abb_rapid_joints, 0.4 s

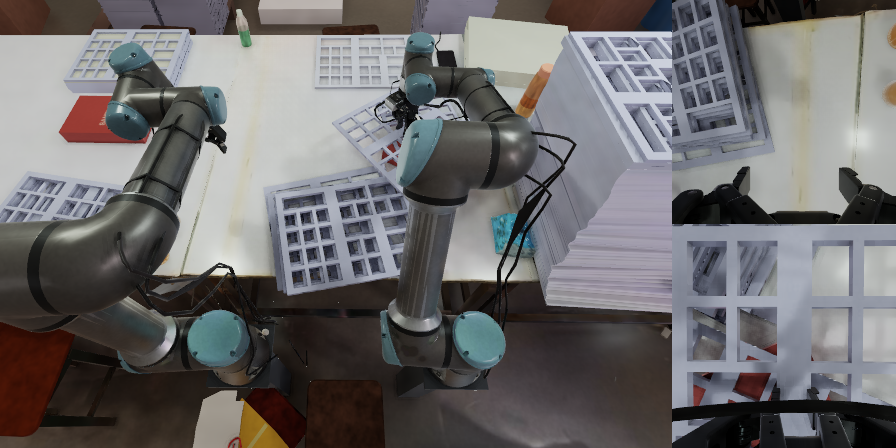R joints 86 -56 76 -110 -90 50, 712 -195 113, 0 0 -100, 80 60 0, 29. L joints 93 -89 103 -105 -103 4, 490 378 244, 5 -23 -97, 2 97 -23, 87. Camera -171 19 984, 51 1 -86, 1 -100 -1
T_ROB_R: MoveAbsJ [86.3,-56.2,76.0,-109.7,-90.2,49.6], vmax, fine, tool0;
T_ROB_R: g_MoveTo 28.6;
T_ROB_L: MoveAbsJ [93.4,-89.5,102.6,-105.2,-103.4,3.6], vmax, fine, tool0;
T_ROB_L: g_MoveTo 86.9;

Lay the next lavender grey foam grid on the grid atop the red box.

T_ROB_R: MoveAbsJ [77.2,-45.9,61.3,-105.1,-89.8,63.6], vmax, fine, tool0;
T_ROB_R: g_MoveTo 0.0;
T_ROB_L: g_MoveTo 87.2;
